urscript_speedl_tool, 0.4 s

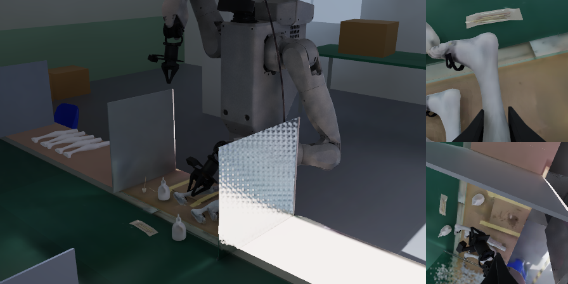R -186 431 1936, -10 97 -22, 46 25 85, 0. L -83 803 1629, -60 64 -48, -59 6 81, 23. Camera 868, 0 34 94, 100 0 0

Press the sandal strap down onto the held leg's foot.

speedl(in_tool([-0.044, -0.026, 0.029, -0.06, -0.04, -0.10]), a=5) # right
rq_move(255) # right
speedl(in_tool([-0.007, 0.017, -0.019, -0.10, 0.06, 0.16]), a=5) # left
rq_move(255) # left
